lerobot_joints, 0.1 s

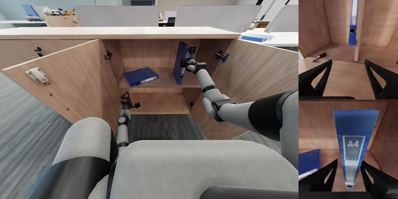R joints -33 12 -2 -79 22 28 3, 786 -240 697, 98 1 -20, 1 -100 1, 61. L joints 20 1 11 -103 -93 -14 17, 576 239 490, 98 0 18, 18 1 -98, 87. Torso joints 238. Base. Camera 63 59 976, 70 0 -72, 0 -100 0
{"right_j1.pos": -33.2, "right_j2.pos": 11.5, "right_j3.pos": -1.6, "right_j4.pos": -78.8, "right_j5.pos": 22.0, "right_j6.pos": 28.2, "right_j7.pos": 3.4, "right_grip.pos": 68, "left_j1.pos": 20.5, "left_j2.pos": 1.3, "left_j3.pos": 11.1, "left_j4.pos": -103.5, "left_j5.pos": -92.6, "left_j6.pos": -13.8, "left_j7.pos": 17.5, "left_grip.pos": 97, "t1.pos": 237.7, "forward.pos": 0.0, "left.pos": 0.0, "turn_left.pos": 0.0}

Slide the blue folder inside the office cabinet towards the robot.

{"right_j1.pos": -28.0, "right_j2.pos": 15.2, "right_j3.pos": -1.8, "right_j4.pos": -90.7, "right_j5.pos": 25.4, "right_j6.pos": 32.6, "right_j7.pos": 6.5, "right_grip.pos": 69, "left_j1.pos": 20.9, "left_j2.pos": 0.9, "left_j3.pos": 11.1, "left_j4.pos": -109.0, "left_j5.pos": -92.6, "left_j6.pos": -13.8, "left_j7.pos": 8.0, "left_grip.pos": 82, "t1.pos": 237.7, "forward.pos": 0.0, "left.pos": 0.0, "turn_left.pos": 0.0}
